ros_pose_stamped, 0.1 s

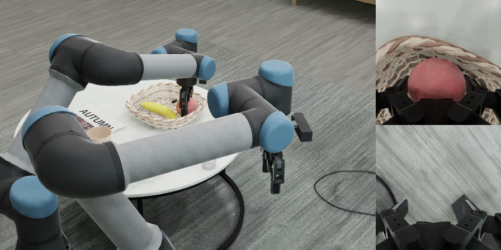R 332 -255 255, 2 -2 -100, -68 -73 0, 85. L 778 402 31, 0 0 -100, -86 -50 0, 85. Camera -728 -910 1120, 65 57 -50, 66 -76 0
right_pose: {position: {x: 0.3323, y: -0.2554, z: 0.2550}, orientation: {x: 0.930, y: -0.368, z: 0.011, w: 0.006}}
right_gripper: {position: 0.0849}
left_pose: {position: {x: 0.7784, y: 0.4015, z: 0.0315}, orientation: {x: -0.867, y: 0.498, z: 0.000, w: 0.001}}
left_gripper: {position: 0.0849}

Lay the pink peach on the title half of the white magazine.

right_pose: {position: {x: 0.3322, y: -0.2554, z: 0.2548}, orientation: {x: 0.930, y: -0.368, z: 0.011, w: 0.006}}
left_pose: {position: {x: 0.7787, y: 0.4016, z: 0.0344}, orientation: {x: -0.867, y: 0.499, z: -0.001, w: 0.001}}
left_gripper: {position: 0.0440}
